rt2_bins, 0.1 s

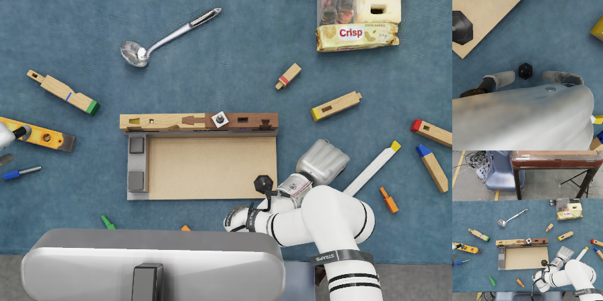R 361 -244 37, 1 0 -100, 79 -61 0, 42, tips 3 95 122, -9 131 148, -17 78 93, -35 75 87, -51 83 81. L 373 368 213, -1 -28 -96, 75 -64 18, 37, tips -1 88 123, 19 121 151, 18 80 75, 34 84 73, 51 87 68. Camera 226 -42 1136, 15 0 -99, 0 -100 0

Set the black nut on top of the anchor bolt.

0 128 128 125 128 128 128 143 128 128 128 128 128 128 128 128 128 128 128 128 128 128 128 128 128 128 128 128 128 149 128 128 128 128 128 128 128 128 128 128 128 128 128 128 128
